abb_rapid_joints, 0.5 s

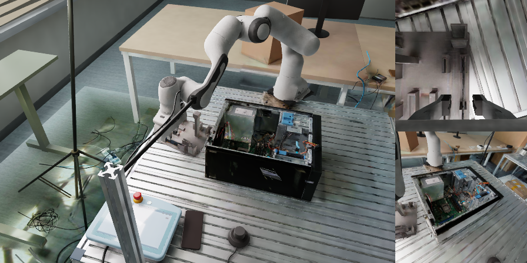R joints -13 57 15 -74 -17 129 -61, 739 -30 68, -1 0 -100, 93 38 -1, 31. Camera 1258 901 988, -44 -62 -65, -82 58 0
MoveAbsJ [-13.1,57.3,14.9,-74.0,-16.6,128.8,-61.4], vmax, fine, tool0;
g_MoveTo 31.0;

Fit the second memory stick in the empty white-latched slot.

MoveAbsJ [-12.7,61.4,14.6,-70.8,-16.5,130.2,-61.6], vmax, fine, tool0;
g_MoveTo 33.1;
